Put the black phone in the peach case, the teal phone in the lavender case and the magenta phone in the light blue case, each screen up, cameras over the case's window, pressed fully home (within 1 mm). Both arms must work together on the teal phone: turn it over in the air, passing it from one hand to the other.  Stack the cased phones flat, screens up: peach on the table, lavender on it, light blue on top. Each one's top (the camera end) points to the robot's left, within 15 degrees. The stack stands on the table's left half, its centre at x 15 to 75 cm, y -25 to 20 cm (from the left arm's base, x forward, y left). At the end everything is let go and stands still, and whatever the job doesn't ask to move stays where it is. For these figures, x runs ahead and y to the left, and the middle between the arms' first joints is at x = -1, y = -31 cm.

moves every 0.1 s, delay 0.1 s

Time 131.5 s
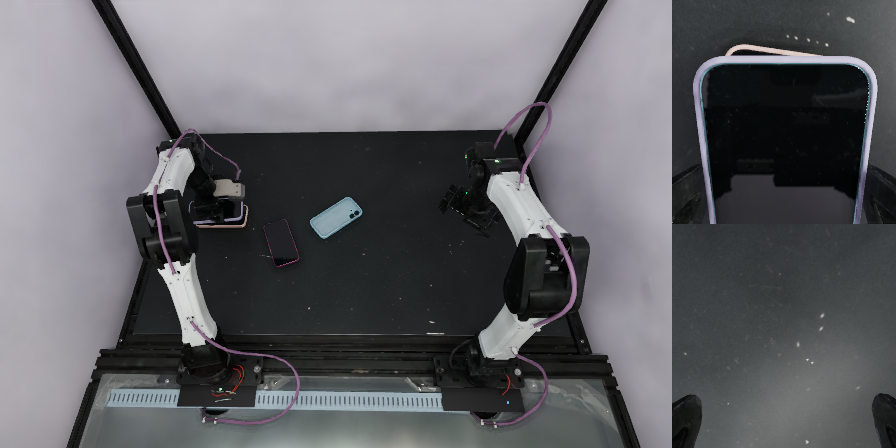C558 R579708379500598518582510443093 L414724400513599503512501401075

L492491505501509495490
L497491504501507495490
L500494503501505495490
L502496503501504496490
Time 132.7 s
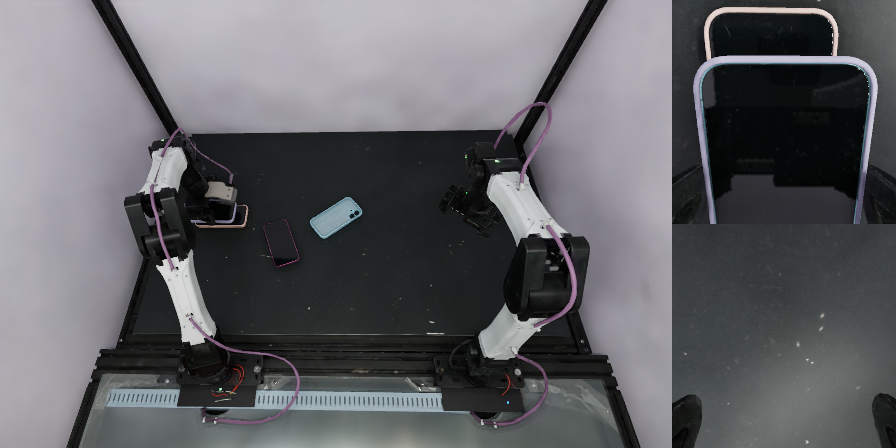C558 R579708379500598518582510443093 L409726400514599499499499400075

L503494506503500496490
L502494505502500497490
L502496503
L502498500
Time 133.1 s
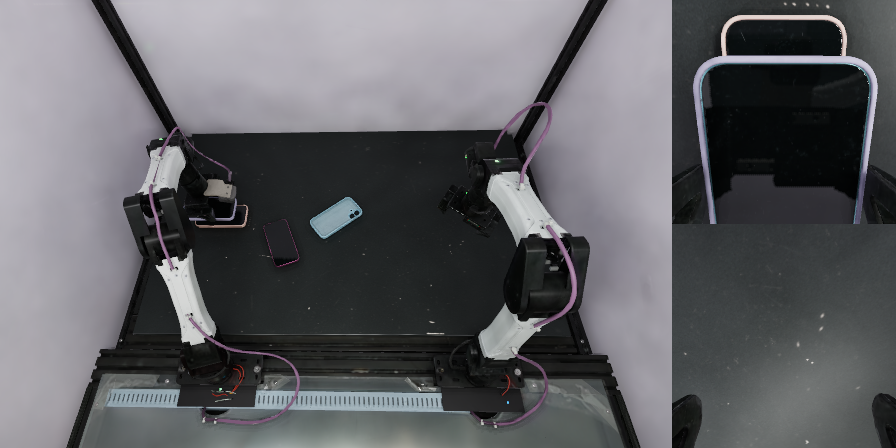C558 R579708379500598518582510443093 L409725402516599501498502400075

L502501497
L501501496
L500501497
L500501498
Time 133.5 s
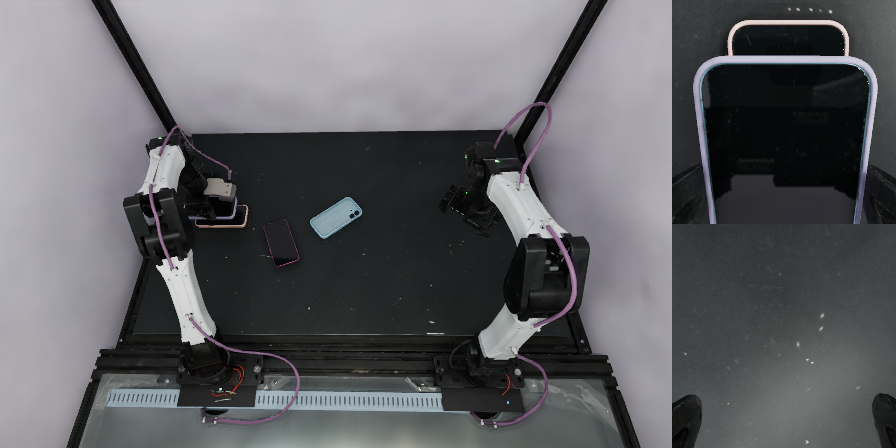C558 R579708379500598518582510443093 L409724402518598502498502400075

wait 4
L504503500
L507505500
L512509500
L513513500
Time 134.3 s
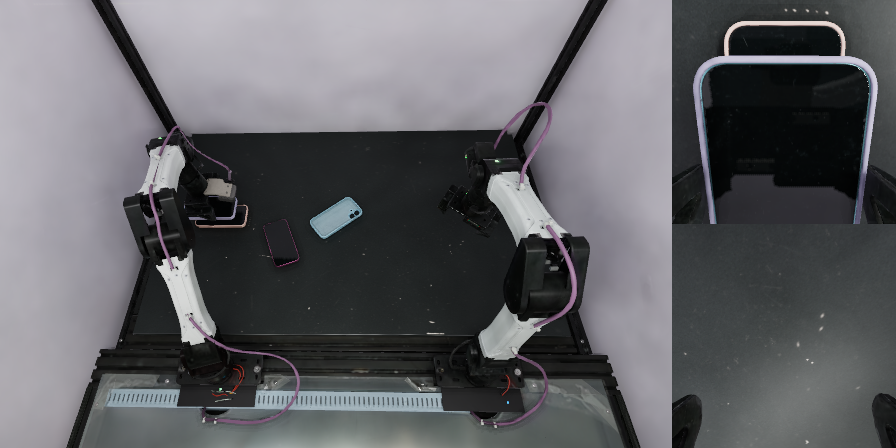C558 R579708379500598518582510443093 L409725402518598501498502400075

L516514500
L516510502
L512508504
L508508504
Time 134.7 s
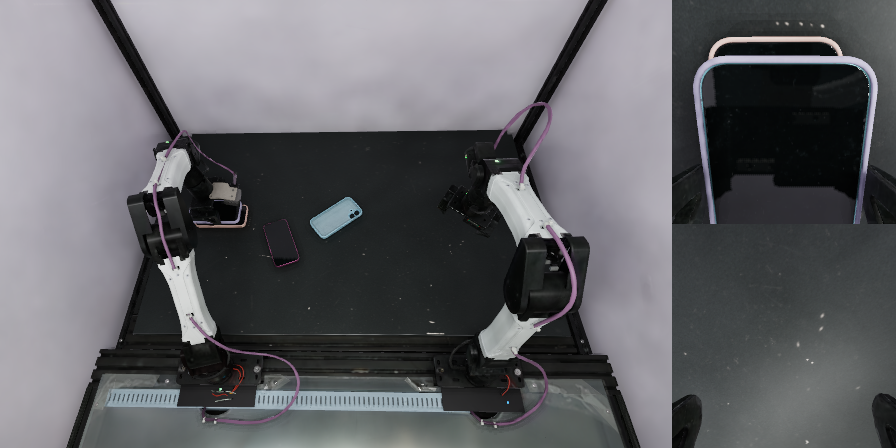C558 R579708379500598518582510443093 L412728401518598499498500400075

L505509503
L505509502
L505508501
L505507502
